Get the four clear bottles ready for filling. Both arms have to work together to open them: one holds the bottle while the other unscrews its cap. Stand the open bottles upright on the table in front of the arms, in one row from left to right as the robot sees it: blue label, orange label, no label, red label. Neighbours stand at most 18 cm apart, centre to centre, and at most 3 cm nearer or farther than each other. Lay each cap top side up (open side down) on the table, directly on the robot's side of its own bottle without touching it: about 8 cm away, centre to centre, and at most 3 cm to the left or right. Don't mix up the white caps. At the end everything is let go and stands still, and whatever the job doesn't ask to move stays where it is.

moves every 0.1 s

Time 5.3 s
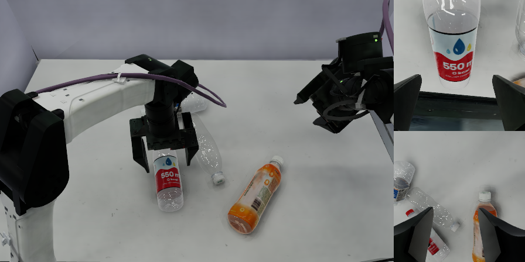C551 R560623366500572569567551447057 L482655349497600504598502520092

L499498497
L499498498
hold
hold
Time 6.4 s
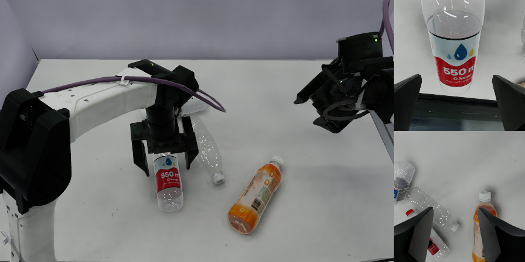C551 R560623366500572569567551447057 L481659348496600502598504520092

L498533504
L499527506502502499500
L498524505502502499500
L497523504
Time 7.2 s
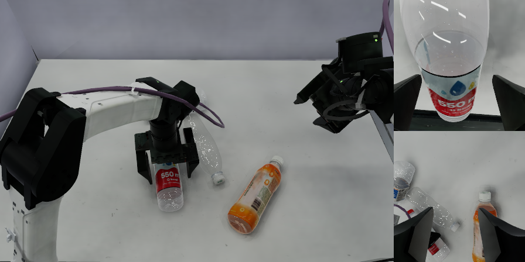C551 R560623366500572569567551447057 L482669349496600503598503519092

L494518501
L494515501
L494512500
L494509500
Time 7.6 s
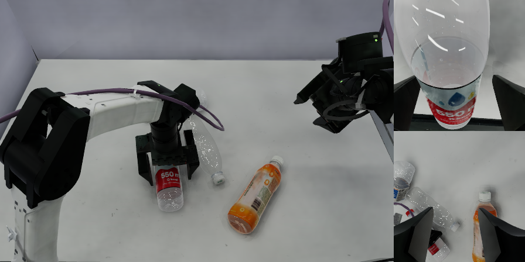C551 R560623366500572569567551447057 L482671350497600503598503518092

L494508500
L493508499
L493508499
L493508499
L493508499
L493508499
L493508499
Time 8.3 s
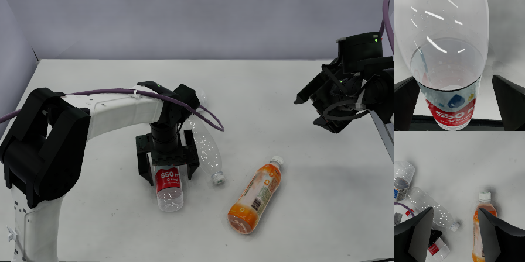C551 R560623366500572569567551447057 L482672350497600503598503518092

L494507499
L496504500
hold
hold
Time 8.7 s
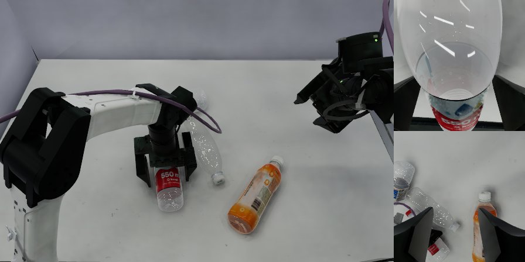C551 R560623366500572569567551446057 L480673349496600503598503518092

hold
hold
hold
L500499499500500500460
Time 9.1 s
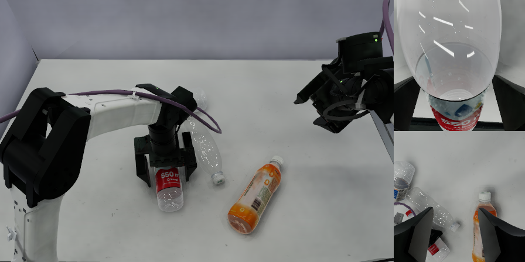C551 R560623366500572569567551446057 L480673349496600503598503517087

L500499499500500500460
L500499499500500500460
L500499500500500500460
L500499500500500500460
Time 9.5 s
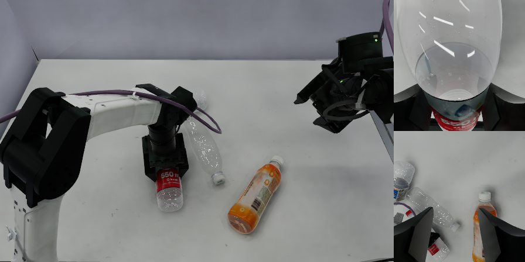C551 R560623366500572569567551446057 L480674349496600503598503517052

L500499500500500500460
L500499500500500500460
R497500498498500502500 L500489500
R494500497496500505500 L500479500
R491499496495500507500 L501464501
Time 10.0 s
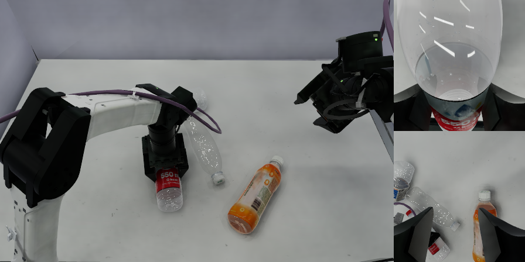C551 R560623366500573568566551445057 L480673349496600502598504517052

R489500495495500508500 L501450502
R488501494495500508500 L503444503
R486501493494500510500 L501448504508505500490
R484500493493500511500 L498453504513509501490
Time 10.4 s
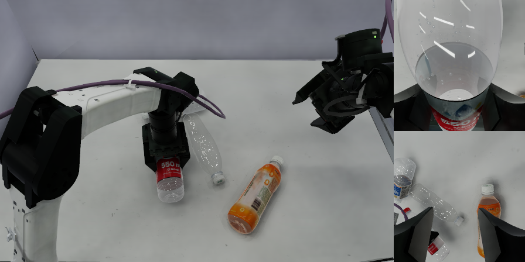C551 R558622365497576565562552442057 L481663351496600503599503516052

R481499492492500513500 L498458506518513502490
R479499490491500514500 L499459511522516503490
R477499488490500515500 L502466513524517504490
R476498488490500515500 L502473514525518505490
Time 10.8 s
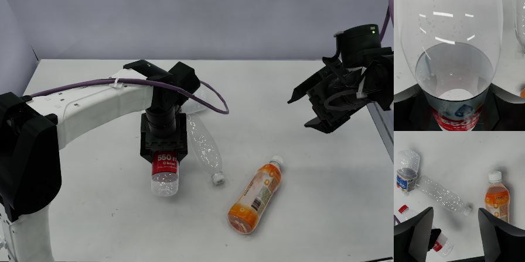C551 R555622364491580560555554437057 L481655352496598518600504503052

R475498487489500516500 L503479517527518505490
R474498486488500516500 L504480521528518505490
R474497486488500517500 L506478523530517504490
R473497485488500517500 L508475526532517503490
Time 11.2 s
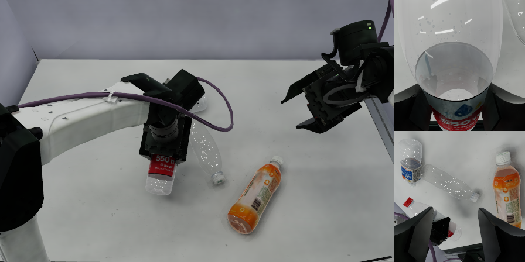C551 R550621362483583553547554431057 L480654353495593536599510486052

R474496485488500516500 L509473525532517503490
R474495485487500516500 L511470525533517503490
R474494486487500516500 L513467524533516503490
R474494486487500516500 L514465523534515503490
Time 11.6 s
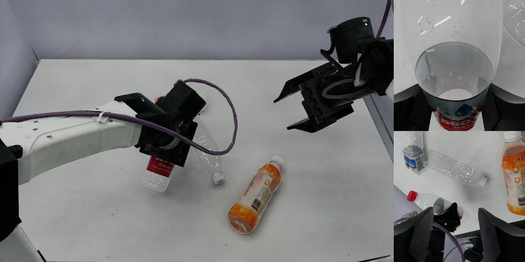C551 R545620360474585546539553425057 L482653356499583556594520471052

R474494484487500516500 L515462522534515503490
R474493484487500516500 L516460521534514502490
R474492484487500516500 L518459520534514502490
R475491485486500516500 L519459518535513502490
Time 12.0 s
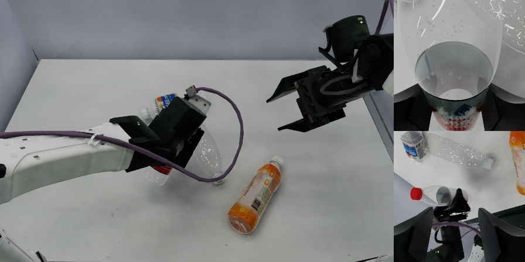C551 R540618358466585539531550419057 L484650358506569572586533461052

R474491485486500516500 L520460515534513502490
R474490484485500516500 L520460512534512501490
R474489483485500516500 L519459510533511500490
R474488483484500516500 L518458507533511499490
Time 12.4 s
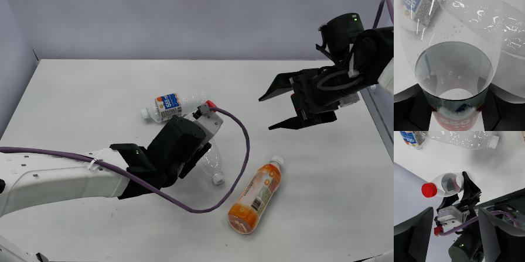C551 R535616356457585531524544414057 L488649358515552584576549457052

R475487484484500516500 L517458504532510498490
R475487484484500516500 L516458501531509498490
R476487484484500516500 L515458499529507497490
R476487483484500516500 L513458497527506496490
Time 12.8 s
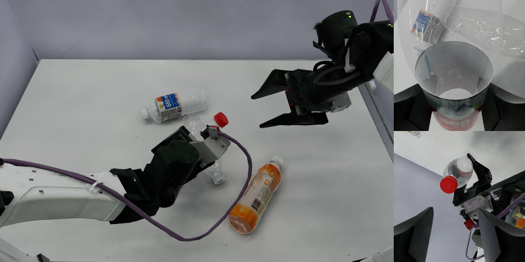C551 R530613354449582524517537409057 L491648356523536590566562458052

R477487484485500515500 L511458496525505496490
R478487485485499514500 L510460495523505495490
R482489487488499512500 L508463497518503494490
R484490489489499511500 L506467499514501493490
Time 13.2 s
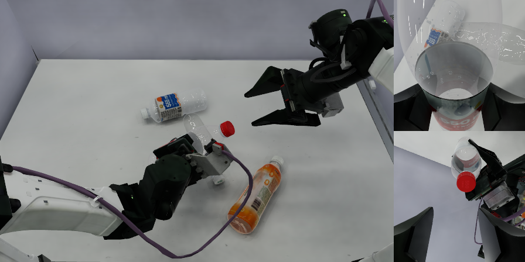C551 R526611353442580518513530405057 L493644354529523593561571463052

R485491488490499510500 L505470501510499492490
R485491488490498510500 L503475501507498492490
R484491489490498510500 L503479500506498492490
R484490489489498510500 L503480499505499492490
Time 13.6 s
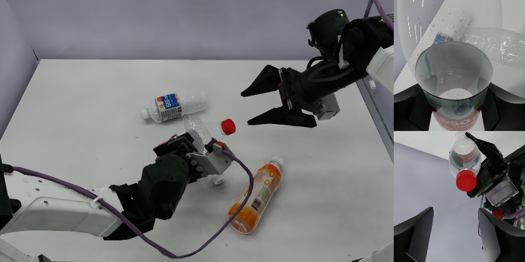C551 R524609352438577514510526404057 L493642355529520593561571466052

R485491490490498510500 L503480499505499492490
R488492490491498508500 L503481499505499492490
R490494490493498507500 L503481499505499493490
R492494490494498506500 L503481499505499493490
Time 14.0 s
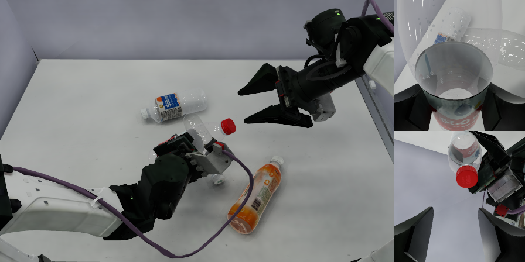C551 R523608352436576512509523403057 L493642355530519594561572466052

R492495490495498506500 L503482499504499493490
R493495491495497505500 L503482499504499492490
R493496491495497505500 L504482499504499492490
R493496491495497505500 L503482499504499492490
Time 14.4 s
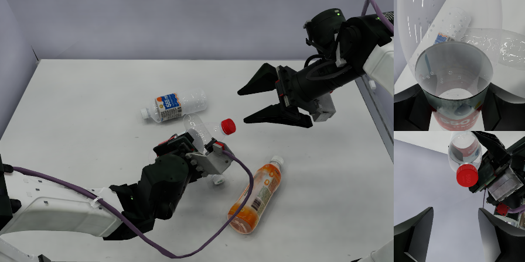C551 R522608352436576512508522403057 L493642355530519594561572466052

R493496491496497505500 L503482499504499492490
R493496491496497505500 L503482499504499492490
R493496491496497505500 L504482499504499492490
R493496491496497505500 L504482499504499492490
R493496491496497505500 L503482499504499493490
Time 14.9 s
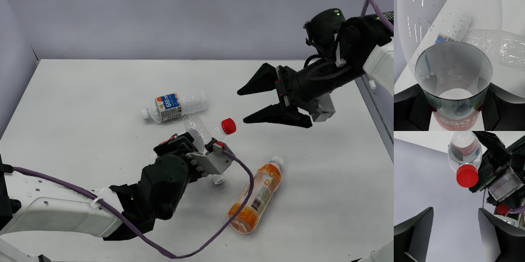C551 R522608351435575511509522403057 L493641355530519594561571466052

R494497491496497504500 L503483499504499493490
R496498493496498503500 L502484499504499493490
R498500495497499502500 L502484499504499493490
R499501498 L502484500503499494490
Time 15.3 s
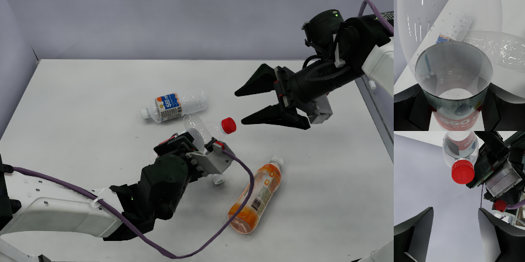C551 R521607350433573508510520403057 L493641355530518594562571467052

L502486499503499494490
L502486499503499495490
L502486499503499495490
R500502499 L502486499503499494490
R500502499 L502486499503499494490
R500502499 L502486499503499494490
R501502499 L502486499503499494490
R501502499 L502486499503499495490
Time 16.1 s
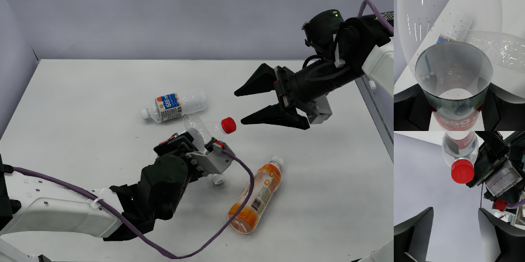C551 R521607349432573508510520402057 L493640354530517594562571467052

R501502499 L502487500503499495490
R501502500 L501489500502499495490
R501502500 L501491501502499496490
R500502500 L501492501501499497490
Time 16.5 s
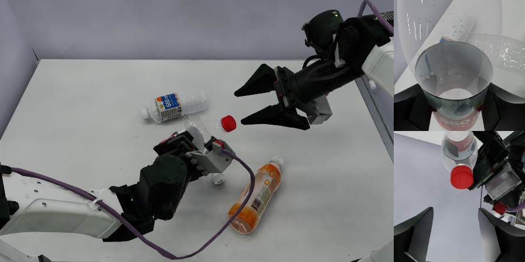C551 R521607349432573507510519402057 L493639354529516594564570468052

L501493500501500497490
L501493500
L501493500
L501494500
L502495500
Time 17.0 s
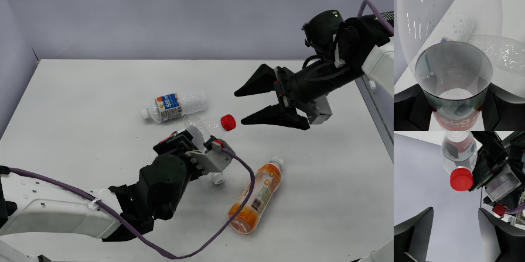C551 R521607349432573507510519402057 L493638354529515594564570469052

R501502500 L502495500
L501495501
L501495501
L502495500
L502495500
L502495500
L502495500
L502495500
L501495500
L502495500
L502495500
L502495501
R495507499 L501495501
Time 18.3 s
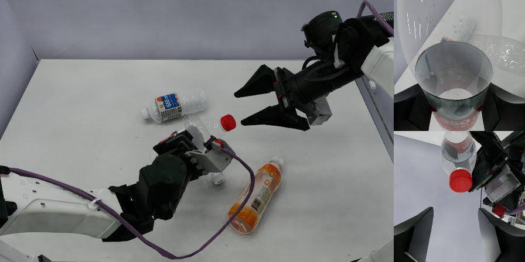C551 R521608349432573507510518402057 L493638354529515594564570469052

R491512498 L502495500
R489514499 L502495500
R487508501503500501500 L502495500
R489502504506501501500 L502495500
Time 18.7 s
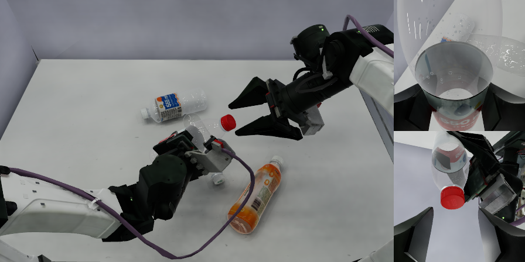C551 R518614348433574502511513402057 L493638354529515594564570469052

R490499505506501501500 L502495500
R492499505506502501500 L501495501
R493498505506502500500 L501495501
R493499504506502500500 L502495500
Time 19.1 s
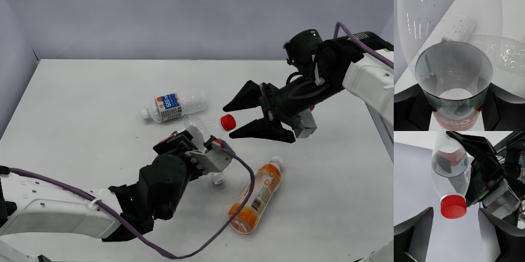C551 R515616348432573502511513401057 L493638354529515594564570469052

R493498504506501500500 L502496500
R495497504506501500500 L502496500
R497495504506501499500 L502496500
R499494505506502499500 L502496501
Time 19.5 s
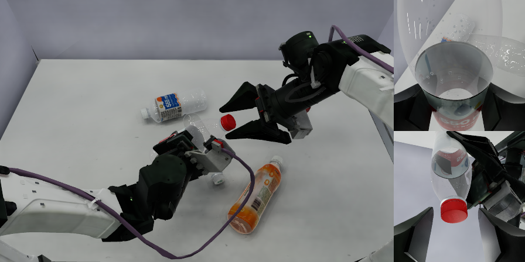C551 R514617348432573502511514402057 L493638354529515594564570469052

R500494504506502499500 L502496501
R500495504506502499500 L502496500
R500495504506501499500 L502496500
R501495503506501499500 L501496500
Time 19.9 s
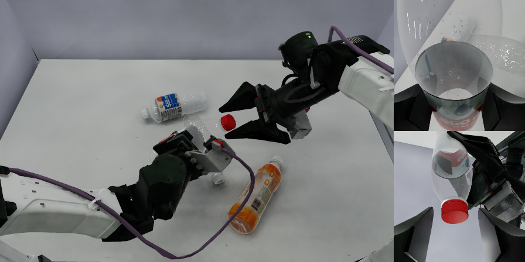C551 R514617348431573503511514402057 L493638354529515594564570469052

R501494503506501499500 L501496501
R500494503506501499500 L502496501
R500494503506501499500 L502496500
R500494503506501499500 L502496500
R501494503506501499500 L502496501
R501494503506501499500 L502496500
R501494502505501499500 L502496501
R501495502505501499500 L501496501
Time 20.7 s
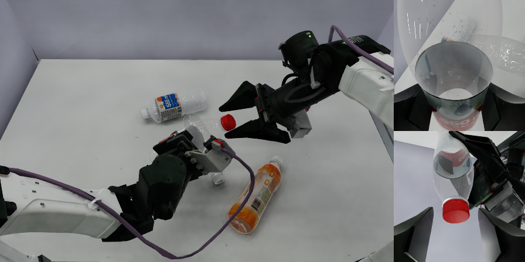C551 R514617349432573504511515402057 L493638354529515594564570469052

R501495502505501499500 L502496501
R500495502505501499500 L502496500
R501495501504501499481 L502496500
R501495500504501499481 L502496500
R501495500504501499460 L502496500
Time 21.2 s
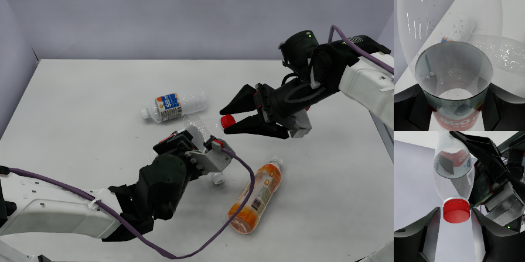C551 R514617349432573504511515402035 L493638354529515594565570469052

R501495500504501499461 L501496501
R501495500504501499468 L502496501
R501495501504501499471 L502496500
R501496501504501499471 L502496500
R501495501504501499471 L502496500
R501495501520484498490 L502496500
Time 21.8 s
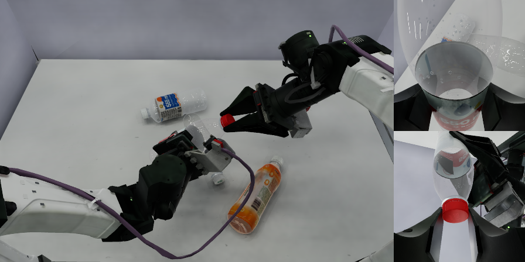C551 R514617349432573504511516402030 L493638354529515594565570469052

R501495501537467497490 L502496500
R501495501552451495490 L502496500
R500496502560442494490 L502497501
R501497501564437494490 L502498500
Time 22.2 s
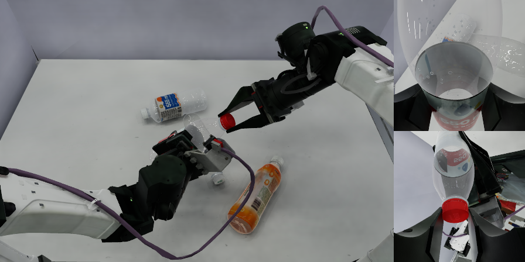C551 R513615349431573505540544419030 L493638354529514595565570470052

R502498501566435494490 L502499501
R502498501566434494490 L502500500
R503499501566434493490 L501502500
R503500501566434493490 L500503500
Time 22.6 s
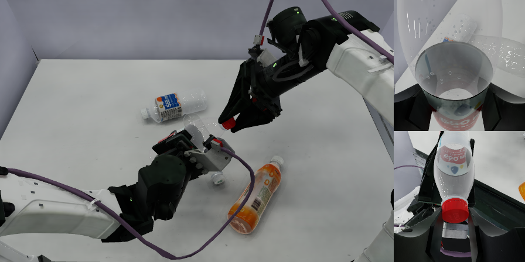C551 R512614348430571506571570499030 L493637354528514595566569470052

R503500501565434493490 L499504500
R505497501554446494490 L499503500
R508492502542457495490
R512487502533468496490 L501499502
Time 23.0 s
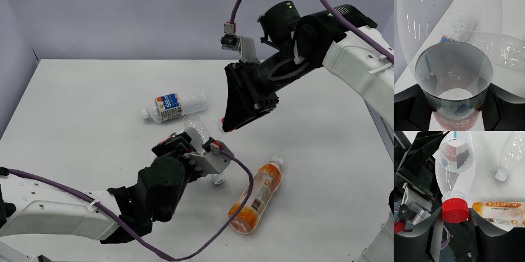C551 R513614346430571504558553562030 L493639354529515594565570469052

R514483502527475497490 L501498502
R513484503522480498490 L500499502
R512484502516487499490 L499499502
R511483502512492500490 L499500502
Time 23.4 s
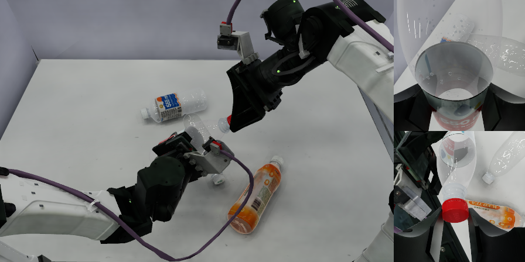C551 R515613345431572502546541579030 L493638354530514594565569469052

R511482503508496500490 L499500502
R510482503507498501490 L499501502
R509481503506499501490 L499501502
R508485503505499501490 L499501502
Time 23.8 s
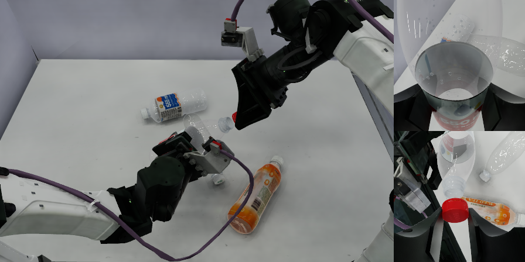C551 R517610345431573503544538581030 L493638354530514594565569469052

R507486503505499501490 L499501502
R505488504505499502490 L499501502
R503490503504499502490 L498501502
R502490504504499502490 L499501501
